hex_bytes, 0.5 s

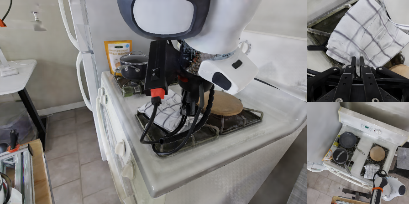R 94 233 343, 1 92 39, 7 -39 92, 9. Camera 343, 2 52 85, 100 -4 0

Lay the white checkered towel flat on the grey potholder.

7DB78A8988287F87FAFFF
